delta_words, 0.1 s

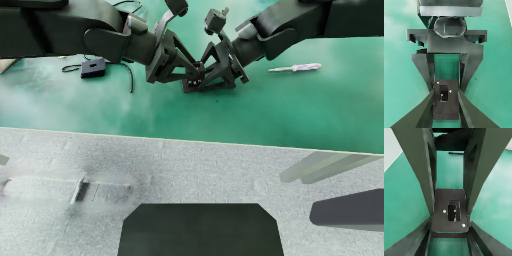R 17 280 289, -80 59 -15, -18 0 98, 45. L -1 246 287, 82 56 13, 17 -2 -99, 29. Base. Camera 292, -1 86 50, 100 1 0

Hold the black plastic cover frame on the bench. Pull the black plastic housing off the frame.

R tipaway 0 close 15 L right 1 up 2 tipaway 0 close 15 B500500500
